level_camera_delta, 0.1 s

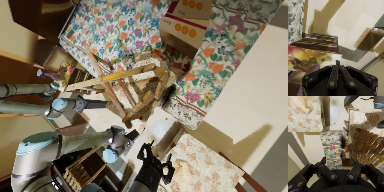R -44 454 -191, 25 88 40, -82 -3 58, 87. L -1425 851 213, -44 89 11, -24 0 -97, 0. Camera 1458, -27 96 10, 96 27 0

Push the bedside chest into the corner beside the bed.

L497517498500499499500
